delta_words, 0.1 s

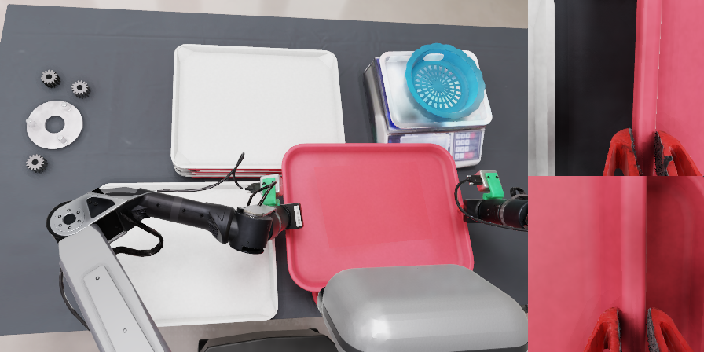R 595 845 178, -1 96 28, 100 0 4, 10. L 158 850 158, 43 85 30, 89 -46 5, 9. Camera 1010, 12 95 28, 99 -13 0

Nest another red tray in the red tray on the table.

R right 15 down 6 near 12 tipaway 0 close 10 L right 16 down 4 near 9 tipaway 0 close 9
